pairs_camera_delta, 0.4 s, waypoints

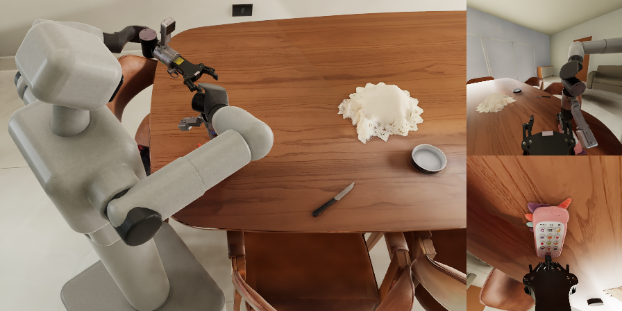R -24 24 1380, 18 67 72, 53 -69 50, 0. L -85 -232 1332, 77 56 -31, -64 63 -45, 70. Camera 1162, 0 -59 -81

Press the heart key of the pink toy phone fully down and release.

R: position x=+0 y=+4 z=+5 rotation rx=+0.1 ry=+0.1 rz=+0.0 | L: position x=+0 y=+0 z=+0 rotation rx=-0.1 ry=+0.0 rz=+0.0 grip=+1
